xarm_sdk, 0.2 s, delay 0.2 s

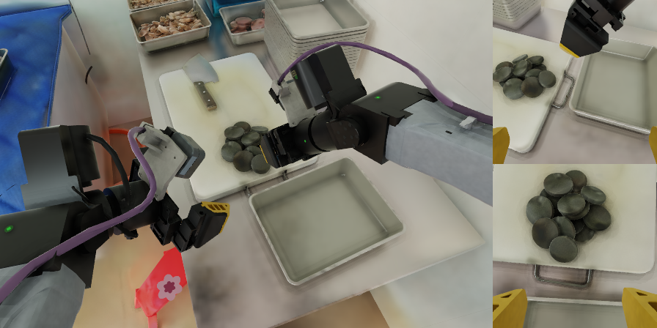R 385 20 162, 51 31 -80, 50 -86 -2, 62. L 253 157 218, 57 -67 -48, -75 -66 3, 93. Camera 27 81 593, 58 3 -81, 3 -100 -1
right.set_servo_cartesian([385.4, 19.6, 161.6, -178.6, -36.9, 29.3])
right.set_gripper_position(564)
left.set_servo_cartesian([253.4, 157.4, 218.4, 176.7, -61.4, -45.9])
left.set_gripper_position(850)

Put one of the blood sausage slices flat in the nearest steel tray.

right.set_servo_cartesian([413.1, 55.9, 108.4, -181.5, -43.3, 31.1])
right.set_gripper_position(570)
left.set_servo_cartesian([253.5, 157.4, 218.2, 176.8, -61.3, -45.9])
